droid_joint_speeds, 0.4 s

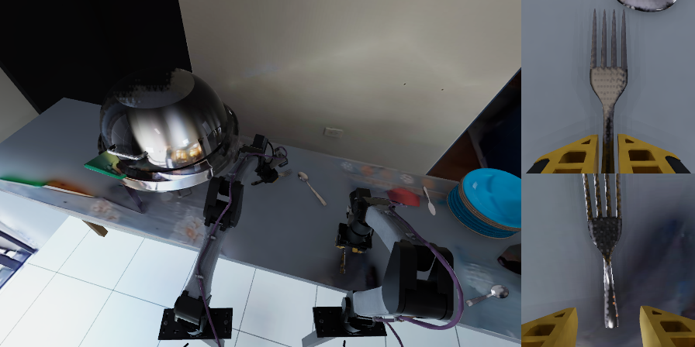R joints -8 82 49 -58 1 9, 214 -262 56, -3 -2 -100, -29 -96 3, 36. L joints -19 150 133 -48 25 37, 541 -25 30, 23 -52 -82, -89 -46 5, 8. Camera -115 68 850, 63 -3 -77, -2 -100 3

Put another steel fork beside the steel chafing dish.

[0.00, 0.00, 0.00, 0.00, 0.00, 0.00, 0.62, 0.00, 0.00, 0.00, 0.01, 0.01, 0.00, 1.00]
